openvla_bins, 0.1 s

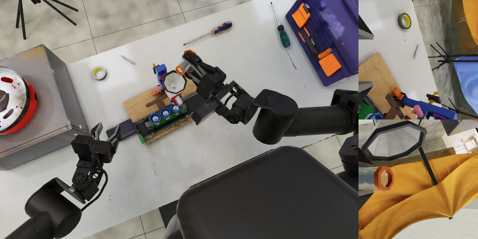R 22 -171 609, -71 -68 17, 25 -47 -84, 28. L -242 30 710, 11 -73 68, 99 12 -3, 57. Camera 893, 0 -19 -98

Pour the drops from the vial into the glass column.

128 128 127 140 135 127 0 128 128 128 128 128 128 138
